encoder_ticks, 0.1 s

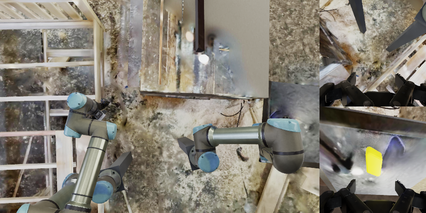R joints -8 -50 125 -206 -94 6, 24 -938 -19, -15 -63 -76, 97 -25 1, 88. L joints 64 -91 115 -108 -100 -60, 419 201 168, -16 -11 -98, -57 82 1, 88. Camera 293 -75 1390, 6 -4 -100, -26 -97 2
1954,1482,3465,-293,976,2111,88,2781,1011,3354,814,911,1370,88

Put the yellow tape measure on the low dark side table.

1957,1414,3485,-246,974,2113,87,2781,1011,3354,814,911,1370,87
